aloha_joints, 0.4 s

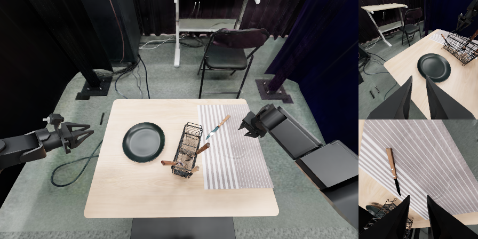R joints -19 30 32 -78 -74 -57 58, 508 -274 93, 8 23 -97, -67 -71 -22, 35. L joints -6 -56 -13 77 31 -46 8, 459 370 203, 59 -66 -47, -74 -67 0, 28. Torso joints 57. Base. Camera 217 25 701, 50 0 -87, 0 -100 0
[-0.105, -0.974, -0.232, 1.340, 0.543, -0.800, 0.141, 0.28, -0.334, 0.515, 0.559, -1.366, -1.285, -1.000, 1.015, 0.35, 0.057, 0.000, 0.000, 0.000]

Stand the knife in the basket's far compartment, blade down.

[-0.105, -0.973, -0.232, 1.340, 0.543, -0.800, 0.141, 0.29, -0.334, 0.515, 0.559, -1.366, -1.285, -1.000, 1.015, 0.36, 0.057, 0.020, 0.001, 0.000]
